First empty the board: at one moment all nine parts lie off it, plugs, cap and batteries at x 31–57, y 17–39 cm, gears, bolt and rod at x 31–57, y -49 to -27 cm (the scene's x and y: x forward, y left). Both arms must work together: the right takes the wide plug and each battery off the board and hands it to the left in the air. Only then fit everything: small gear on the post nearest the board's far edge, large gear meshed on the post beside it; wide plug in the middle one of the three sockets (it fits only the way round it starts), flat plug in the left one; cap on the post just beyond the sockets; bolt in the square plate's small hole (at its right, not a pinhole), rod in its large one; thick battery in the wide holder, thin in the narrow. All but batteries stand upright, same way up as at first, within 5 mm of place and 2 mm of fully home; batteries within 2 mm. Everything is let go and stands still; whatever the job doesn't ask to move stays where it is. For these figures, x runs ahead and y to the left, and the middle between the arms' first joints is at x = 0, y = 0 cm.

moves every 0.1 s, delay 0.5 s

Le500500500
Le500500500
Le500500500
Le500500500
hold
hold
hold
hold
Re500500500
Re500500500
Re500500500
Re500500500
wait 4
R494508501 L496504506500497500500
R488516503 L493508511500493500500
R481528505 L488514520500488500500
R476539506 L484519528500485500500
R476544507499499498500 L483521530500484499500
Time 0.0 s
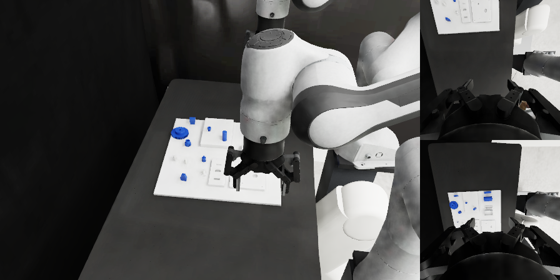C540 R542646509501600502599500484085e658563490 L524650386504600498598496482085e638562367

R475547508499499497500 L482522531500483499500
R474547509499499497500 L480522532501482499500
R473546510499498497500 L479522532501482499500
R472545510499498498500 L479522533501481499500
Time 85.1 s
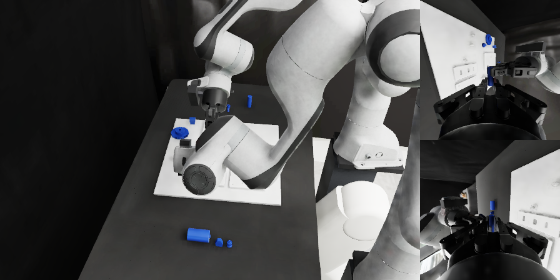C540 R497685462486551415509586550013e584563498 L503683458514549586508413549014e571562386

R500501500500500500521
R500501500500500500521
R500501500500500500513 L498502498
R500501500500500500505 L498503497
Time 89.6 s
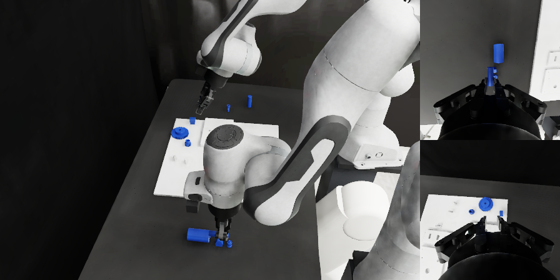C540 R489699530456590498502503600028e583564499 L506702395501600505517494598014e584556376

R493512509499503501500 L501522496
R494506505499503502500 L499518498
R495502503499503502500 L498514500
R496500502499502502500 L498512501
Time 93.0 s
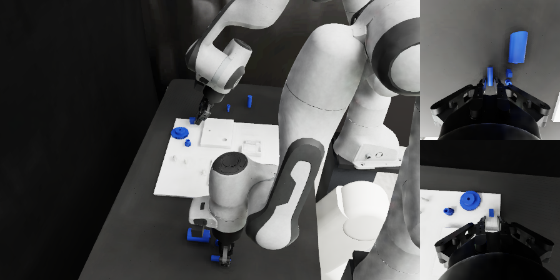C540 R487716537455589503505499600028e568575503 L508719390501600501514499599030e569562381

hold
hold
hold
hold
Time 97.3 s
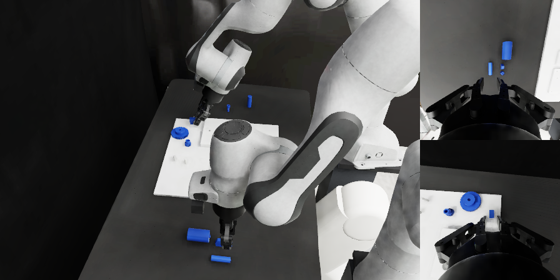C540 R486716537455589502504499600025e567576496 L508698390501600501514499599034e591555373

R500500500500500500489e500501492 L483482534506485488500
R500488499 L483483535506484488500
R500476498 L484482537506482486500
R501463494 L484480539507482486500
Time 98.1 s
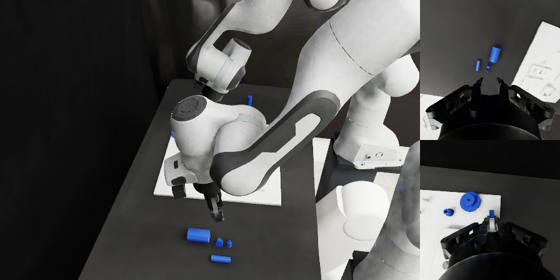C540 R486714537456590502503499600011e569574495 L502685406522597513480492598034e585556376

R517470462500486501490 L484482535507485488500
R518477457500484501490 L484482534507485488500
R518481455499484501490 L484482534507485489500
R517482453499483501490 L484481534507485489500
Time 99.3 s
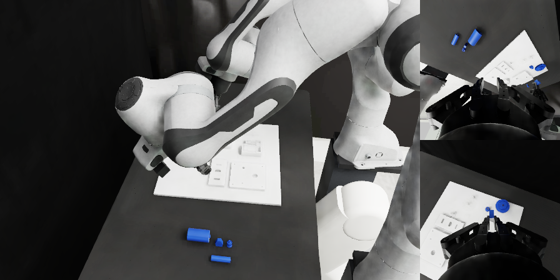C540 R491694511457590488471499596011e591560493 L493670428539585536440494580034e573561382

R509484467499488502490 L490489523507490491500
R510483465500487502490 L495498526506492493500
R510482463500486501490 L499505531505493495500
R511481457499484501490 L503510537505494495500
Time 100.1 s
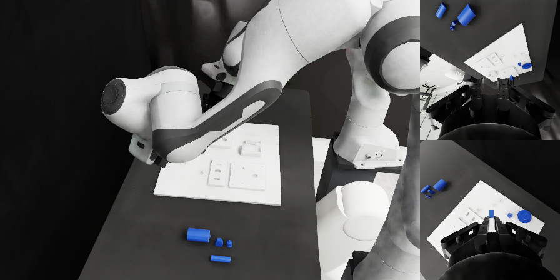C540 R496688488463590476445500584011e601557493 L490665439543576549425500566034e568563384

R507485472499490502490 L503511517503497501500
R505486477499492502490 L503509515503497501500
R504488482499493501490 L501506512503497502500
R503489486499494501490 L499503510503497502500
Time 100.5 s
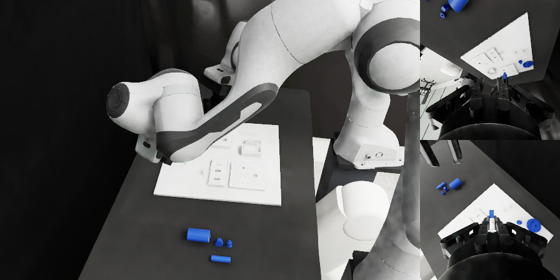C540 R498685478466590471435500576011e604556493 L492669446545574551424502565034e566564386

R502489488499495501490 L498501508503497502500
R501489488499496502490 L498500508504497502500
R501489488500496502490 L498500507504497501500
R501490488500496502490 L498500507503497501500
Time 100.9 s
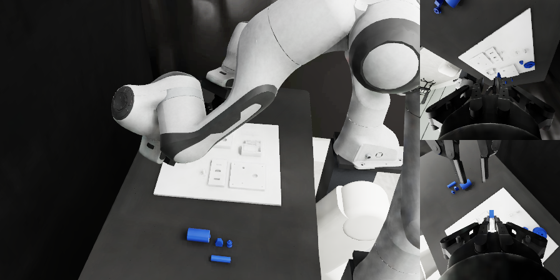C540 R500683470469590468428500569011e606556493 L494672449545574551424502565034e565565387

R501490489499496502490 L499500505503498501500
R500491492499498502490 L500499503
R499492496 L500499501
R498492497
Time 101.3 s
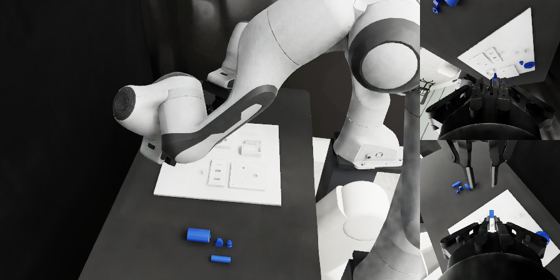C540 R501682467471590467425500566011e607555493 L494672449544573552423501564034e565565387

R498492498 L500498499
R498492498 L500498499
R499493498 L500498499
R499495499 L501498499
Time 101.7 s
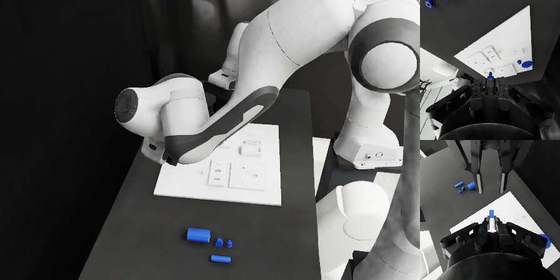C540 R501682465472590466423500564011e608555493 L493672451543573554422500562034e565565387

R500498501 L501498500
L501498500
R500501502
R500501502
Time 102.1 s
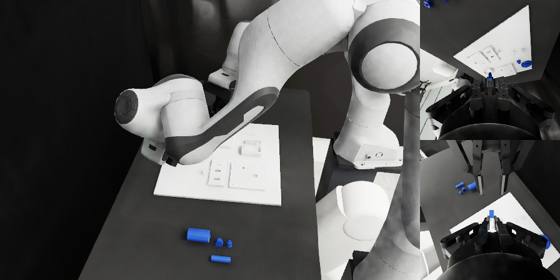C540 R501680464471589465423500564011e608555493 L493672451542572554422499562034e565565387

hold
hold
hold
hold
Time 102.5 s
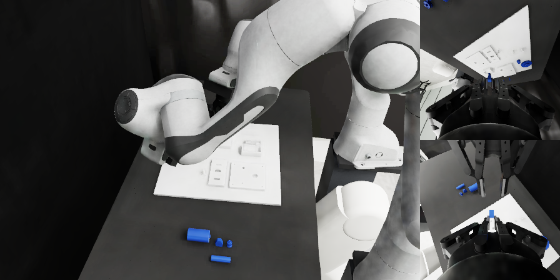C540 R501680464470589465423499564011e609555494 L493672451542572554422499562034e565565387

hold
L502502502
L503503504
L505505506
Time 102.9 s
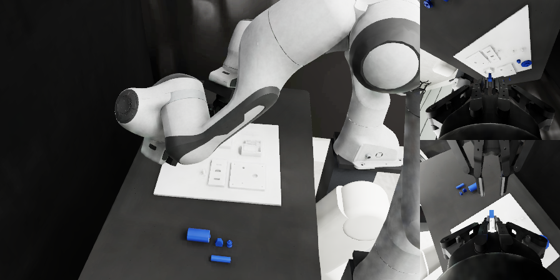C540 R501680464470589465423499564011e609555494 L493672451542572554422499562034e565565387

L505507508500501501500
L505510510
L505512511
L505513511
L504513510
L503513509
L502512509
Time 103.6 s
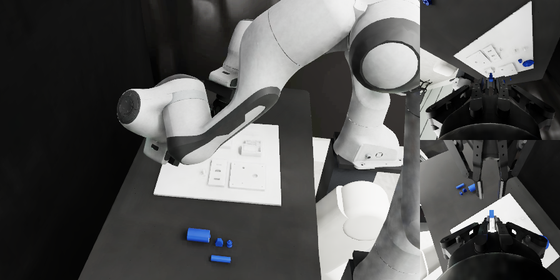C540 R501680464470589465423499564011e609555494 L495673452543572554422499563034e566565387

L501512509
L501513509
L500512508
L498510507
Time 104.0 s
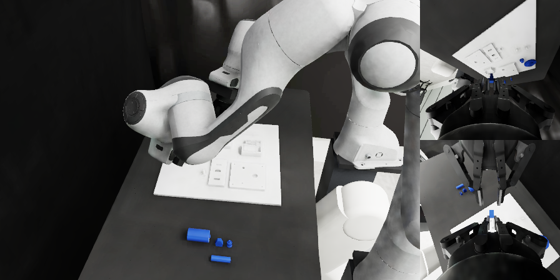C540 R501680464470589465423499564011e609555494 L498675454543572554422499563034e566565387

L497509506
L496508505
L495507505
L495507505
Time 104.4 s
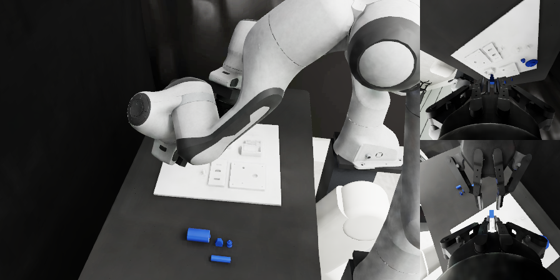C540 R501680464470589465423499564011e609555494 L499677455543572554422499563034e566565388

L496507504
L497505503
L496503502
L496500501
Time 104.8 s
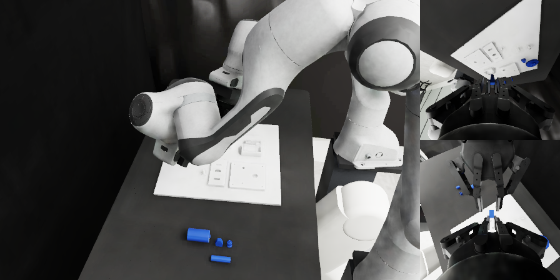C540 R501680464470589465423499564011e609555494 L499678456543572554422499563034e566565388

L496498500
L497498500
L499498500
hold
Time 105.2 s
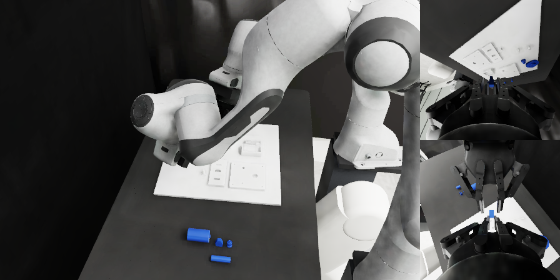C540 R501680464470589465423499564011e609555494 L499680457543573554422499563034e565565389

hold
L502500500
hold
hold
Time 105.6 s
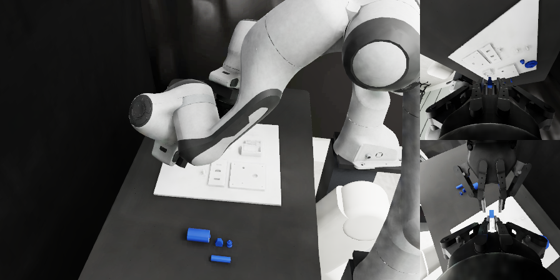C540 R501680464470589465423499564011e609555494 L498679457542573554422498563034e565566389

hold
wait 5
L500499499500500500466
L500499499500500500466
L500499499500500500469
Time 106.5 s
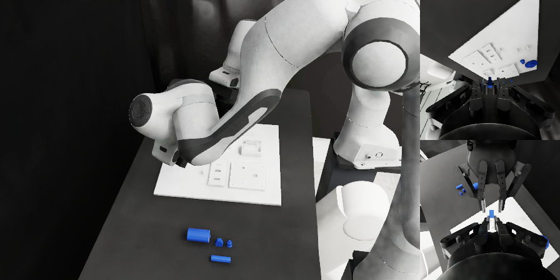C540 R501680464470589465423499564011e609555494 L498680457542573554423498563034e565566389

L500499500500500500478
L500500500500500500487
L500500500500500500489
L500500500500500500489
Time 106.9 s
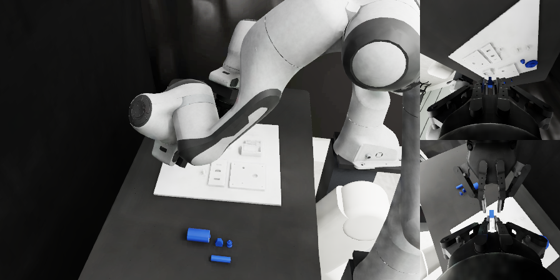C540 R501680464470589465423499564011e609555494 L498679457543573554423498563022e565566389

L500500500500500500489
hold
hold
hold
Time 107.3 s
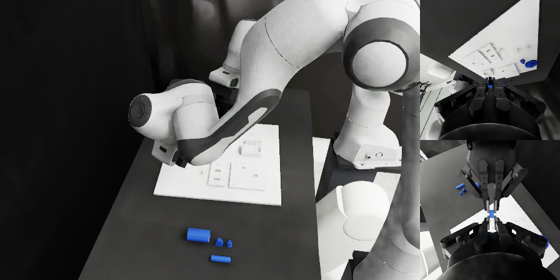C540 R501680464470589465423499564011e609555494 L498679457543573554423498563011e565566389

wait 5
R500501500500500500521
R500501500500500500521
R500501500500499500521
R500500500500499500512
hold
hold
hold
hold
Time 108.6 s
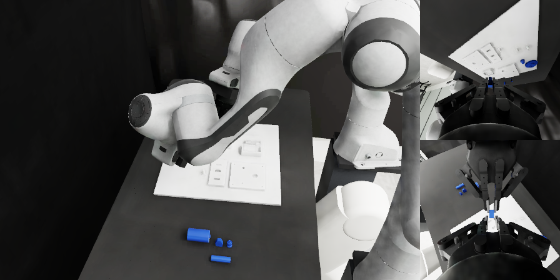C540 R501680464470589465423499564028e609555494 L498679457543573554423498563011e565566389

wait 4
R503490504
R507479508
R510467515
R514457521
R513462524499508498518 L499503489500501500490
R513473525499514497518 L498506479500503500490
R511488522499517496515 L497510465500506500490
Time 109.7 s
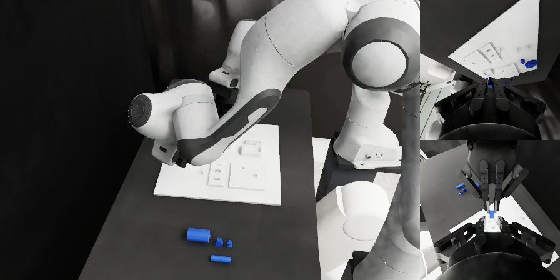C540 R501678464471589465422499563032e612555495 L498679457543573554423498563011e565566389

R510500518500518495507 L496514454499509500490
R507506515500518494500 L495515450499509500490
R504508514501518494500 L494516450499510500490
R500509515501519495500 L493515451499510500490
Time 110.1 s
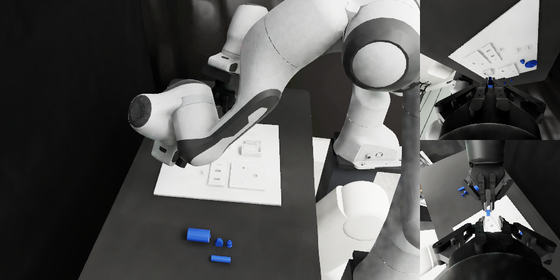C540 R500668469469588465425501567043e617554497 L498679456543572554422498563011e564566389

R498510516502519496500 L493515452499511500490
R498509514503515497500 L494511466499509501490
R498510514503515497500 L494512465499509501490
R497510515502516497500 L494512463499509501490
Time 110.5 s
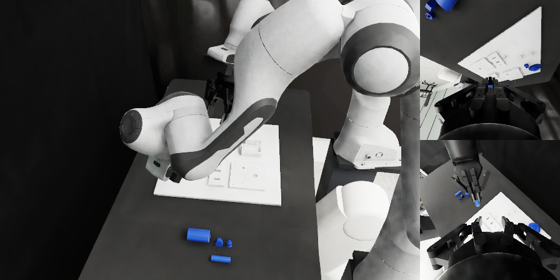C540 R501668473468589467438507578050e620554498 L497683442546572551427499568011e562567386

R495510516502517497500 L494513457499510500490
R496508513502513498500 L494511465499508500490
R495508513502514497500 L493512462499509500490
R494508513502516497500 L493513460499510500490
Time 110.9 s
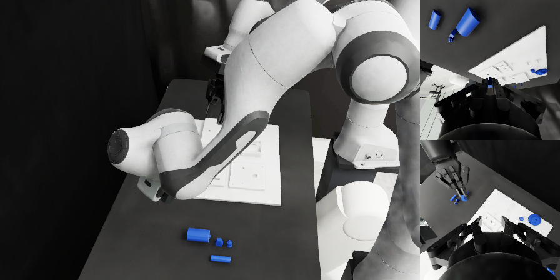C540 R500670476467590471451510586050e619554497 L495687430550572548432498573011e558568384

R492508515502518497500 L493514455499511500490
R492506512502514498500 L493511465499508500490
R491506512501514498500 L493512463499508500490
R490506512501515497500 L493513461499509500490
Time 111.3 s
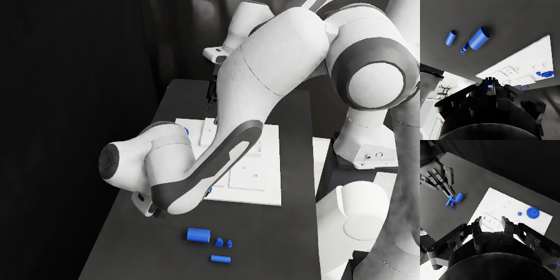C540 R500672480467591475465513593050e616554496 L493690418553573544438499578011e555571382

R490507514501517497500 L493514455499511500490
R491506512502513498500 L493511464499509500490
R491507512501515497500 L493517465499509500490
R490508513501517497500 L493524466499509500490
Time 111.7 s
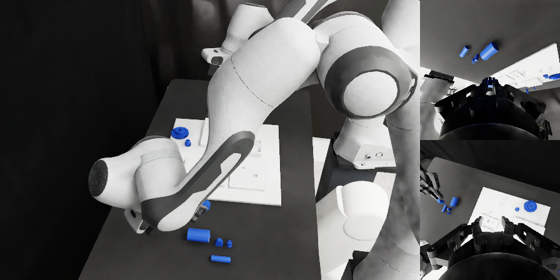C540 R499674482467592478477514596050e614554495 L492693408556573540443499582011e552573380

R489508513501518497500 L494526469499510500490
R487510516501520496500 L495534473499507499490
R486511517500523496500 L495541477499505499490
R488509514500518497500 L495533484499504500490
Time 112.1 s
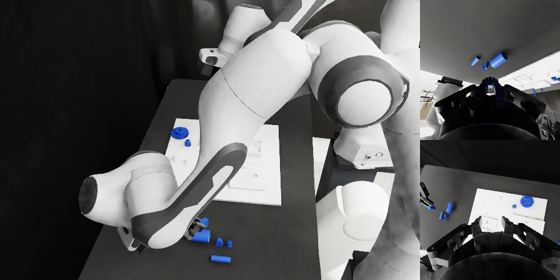C540 R497676485468593482491516598050e612555495 L491696397558573536449498586011e548576379

R488509514500519497500 L494535488498504501490
R487510515500522496500 L493536492498503502490
R485511517500525496500 L492527495498503502490
R484512518500527495500 L493518496499502502490
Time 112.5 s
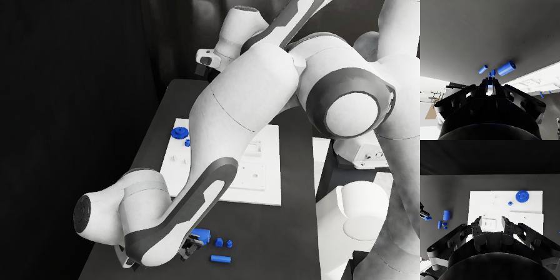C540 R495678489469594487511517598050e608555495 L490704390561572534453498588011e543580378

R484513518499528495500 L493510497499502503490
R484513519499528494500 L493504498499502503490
R485513520499528493500 L493502498499502503490
R485513521499527493500 L494502498499502503490
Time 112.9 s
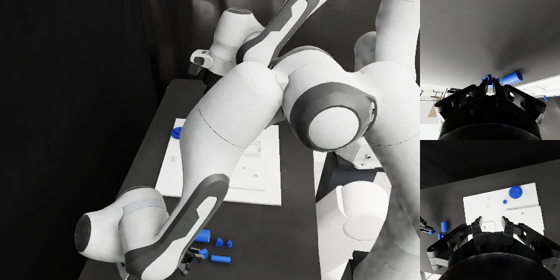C540 R493681493471595491531518593050e603556495 L491714387562571533454499589011e539585378

R485513521499528493500 L496503498
R485513521499528493500 L498503499
R485513520499528493500 L500502499
R484513519500527493500
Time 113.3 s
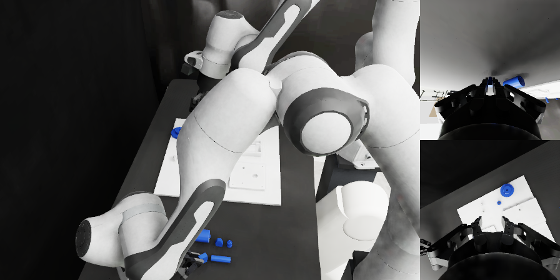C540 R489685498476597497559517579050e596558496 L489715387562572532455499589011e538587378

R484512518500527493500 L501501499
R484512517500527494500 L501501498
R484513516500527494500 L501501498
R485513516500528493500 L501500498
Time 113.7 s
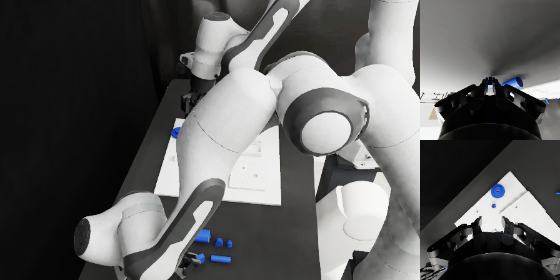C540 R486689503482598499577515561050e591560497 L488716387561573532455498590011e538587378

R486513516500528493500
R485513515500528493500
R486513514499528493500
R486514512499528493500
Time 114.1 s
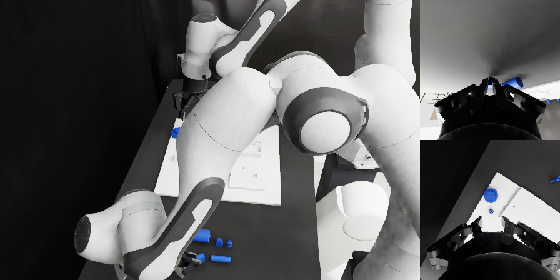C540 R483693509489599501593510535050e583564497 L489716387561573531456499590011e538587378

R485518513499524495500
R484521514499519496500
R485521513500514497500
R488517510500510498500
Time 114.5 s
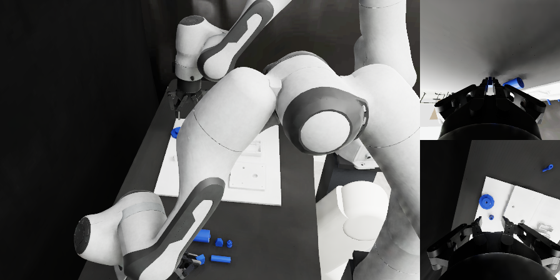C540 R480696513495600501599504512050e578567497 L489716387561573531456499590011e538587378

R490514508501507498500
R492512506500505499500
R493510505500504499500e491508506
R494509505500503500500
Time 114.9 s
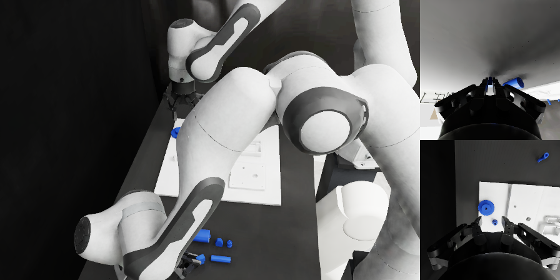C540 R477701517500600500600500493050e572571497 L489716387561573530456499590011e538587378

R494508506
R494508506
R494508506
R494507504
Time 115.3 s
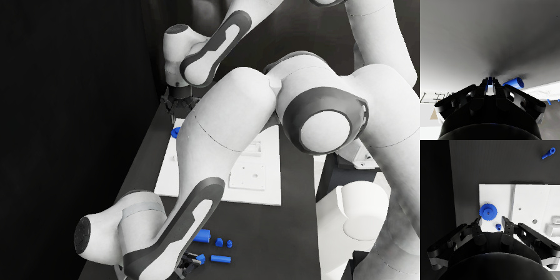C540 R475706518501600500599499490050e568575498 L489716387561573530456499590011e538587378

R494505503
R494503502
R494501502
R494500502
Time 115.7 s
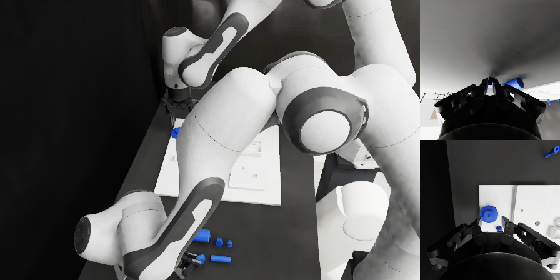C540 R475708520502600500599498489050e566576498 L489716387561573530456499590011e538587378

R496500502
R497500502
hold
hold
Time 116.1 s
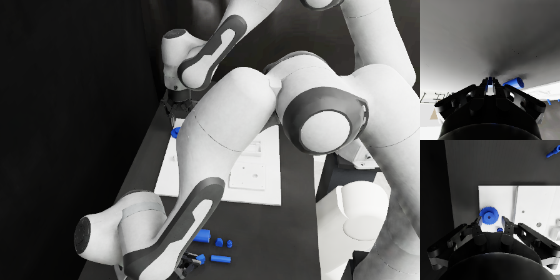C540 R474709520502600499599498488050e565577499 L489716387561573530456499590011e538587378

hold
hold
hold
hold
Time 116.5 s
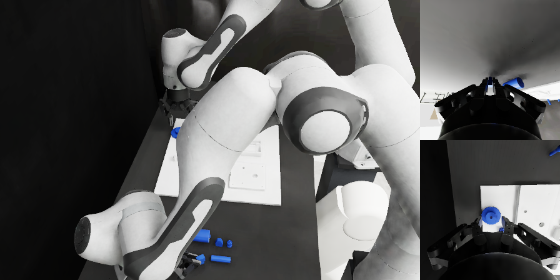C540 R473709520501600499599499487050e565577499 L489716387561573530456499590011e538587378

hold
R500507500 L500501500
R500513499 L500502500
R499519499 L500503500
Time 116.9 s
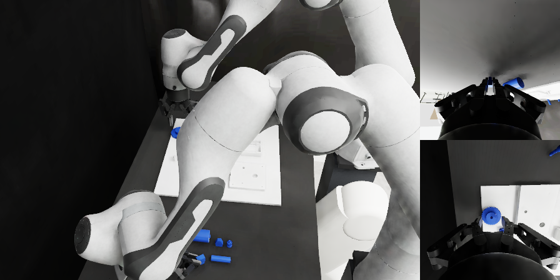C540 R473709520501600500599499487050e565578500 L489716387561573530456499590011e538587378

R499522498 L500504500
R498517499 L499505500
R498510499 L499506500
R498503499 L499506500500499500521
R498499499 L498506500500499500521
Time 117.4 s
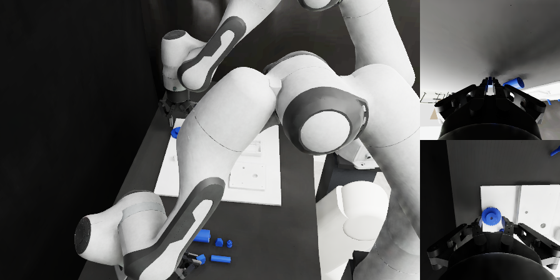C540 R473712520501600500599499487050e564579500 L489716387561573530456499590011e538587378

R498498499 L498506500500500500520
R499498499 L497505501500500501512
L497505501
L497505501
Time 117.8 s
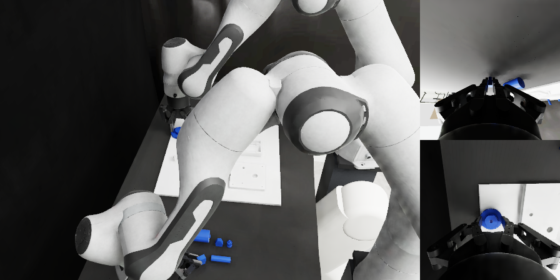C540 R473716520501600501599499488050e562581500 L489716387562573530456499590012e538587378

L498505501
L498504501
L499503501
L498501502
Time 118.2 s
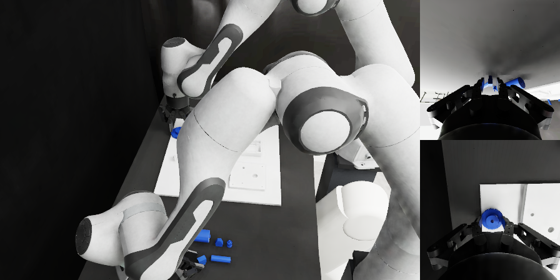C540 R473716520501600501599499488050e561581500 L489716387561573530456499590032e537587378

L498500502
L498499502
L498490502
L498480501
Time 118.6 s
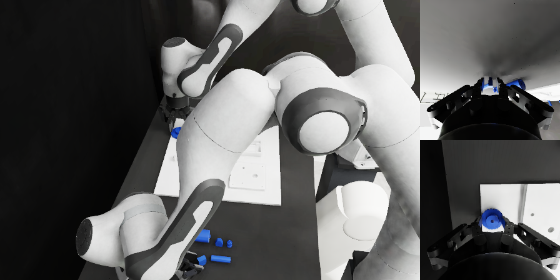C540 R473716520501600501599499487050e561581500 L489718386561573530456499590032e537588378

L499467501
L501454501
L507445503500501500500
L513440504499502502500
